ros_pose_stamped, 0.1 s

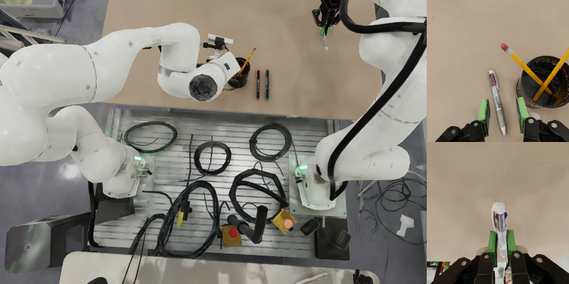R 554 -395 67, -46 -7 -88, 15 -99 0, 10. L 328 26 130, 61 -10 -78, -17 -99 0, 32. Camera -161 21 983, 24 1 -97, 5 -100 0
right_pose: {position: {x: 0.5541, y: -0.3952, z: 0.0668}, orientation: {x: 0.968, y: 0.072, z: -0.241, w: 0.016}}
right_gripper: {position: 0.0097}
left_pose: {position: {x: 0.3275, y: 0.0260, z: 0.1300}, orientation: {x: 0.941, y: -0.079, z: 0.327, w: 0.027}}
left_gripper: {position: 0.0322}

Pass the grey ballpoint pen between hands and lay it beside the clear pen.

right_pose: {position: {x: 0.5588, y: -0.3322, z: 0.0752}, orientation: {x: 0.970, y: 0.026, z: -0.241, w: 0.005}}
right_gripper: {position: 0.0004}
left_pose: {position: {x: 0.3603, y: 0.0193, z: 0.1723}, orientation: {x: 0.935, y: -0.133, z: 0.325, w: 0.047}}
left_gripper: {position: 0.0324}
